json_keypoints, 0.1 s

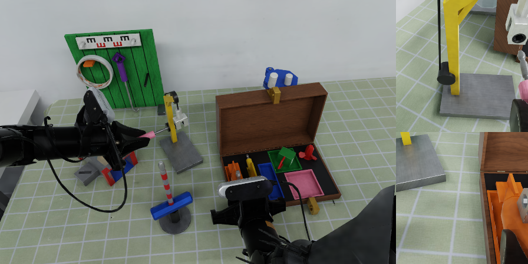R 328 -34 43, 89 12 -44, 15 -99 2, 24. L 402 171 138, 41 -77 -49, -88 -47 0, 13. Camera 18 34 588, 66 3 -75, -1 -100 -5
{"right": {"points": [222.0, -49.0, 96.5, 325.3, -12.4, 42.8, 331.7, -55.8, 43.5]}, "left": {"points": [352.5, 263.7, 196.7, 387.2, 163.5, 138.1, 416.5, 179.3, 138.1]}}

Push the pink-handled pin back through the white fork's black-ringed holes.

{"right": {"points": [223.1, -47.8, 93.5, 328.8, -22.3, 41.9, 331.8, -42.4, 42.0]}, "left": {"points": [352.4, 263.8, 196.7, 393.0, 166.7, 138.1, 410.6, 176.2, 138.1]}}
